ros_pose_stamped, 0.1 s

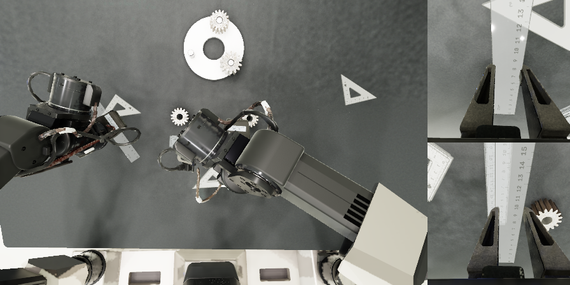R 297 -38 74, -1 3 -100, 100 -6 -1, 27. L 320 241 29, -2 1 -100, 56 -83 -2, 27. Camera 380 -3 563, -16 1 -99, 1 -100 -1
right_pose: {position: {x: 0.2967, y: -0.0376, z: 0.0743}, orientation: {x: -0.727, y: -0.686, z: -0.007, w: 0.016}}
right_gripper: {position: 0.0271}
left_pose: {position: {x: 0.3202, y: 0.2407, z: 0.0293}, orientation: {x: -0.956, y: -0.294, z: 0.005, w: 0.008}}
left_gripper: {position: 0.0269}

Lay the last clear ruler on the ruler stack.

right_pose: {position: {x: 0.2882, y: -0.0076, z: 0.0622}, orientation: {x: -0.730, y: -0.683, z: -0.019, w: 0.016}}
right_gripper: {position: 0.0141}
left_pose: {position: {x: 0.3229, y: 0.2398, z: 0.0631}, orientation: {x: -0.956, y: -0.292, z: -0.005, w: 0.004}}
left_gripper: {position: 0.0145}
